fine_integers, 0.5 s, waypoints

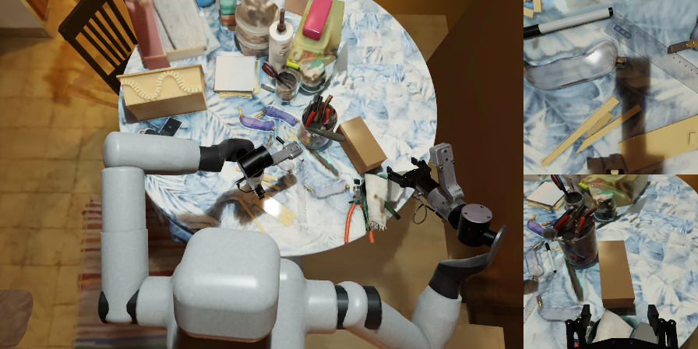R 359 -430 240, 74 32 -60, 38 -93 -3, 71. L 339 -16 49, 0 1 -100, -81 -58 0, 7. Camera 40 -45 1177, 29 1 -96, 2 -100 0
35899,-43018,24008,-26010,-4900,-12956,7060,33873,-1571,4915,-27884,14381,92,729

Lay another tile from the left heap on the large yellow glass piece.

35899,-43018,24008,-26010,-4900,-12956,7060,29865,-7081,4864,-26928,16104,69,0
